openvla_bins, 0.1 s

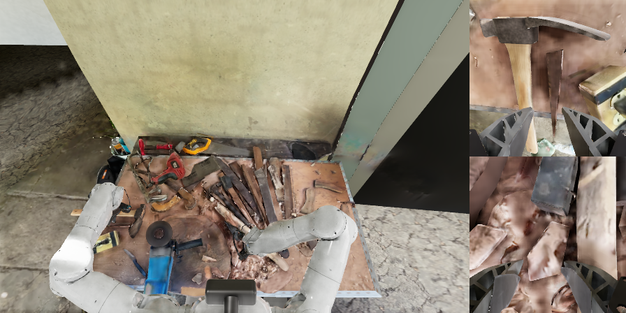R 69 448 1135, -9 46 89, 70 -61 38, 49. L -577 283 1134, -30 53 80, -3 83 -56, 32. Camera 1174, 1 -64 -77

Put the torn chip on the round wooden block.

128 128 128 128 127 127 141 128 128 128 128 128 128 108
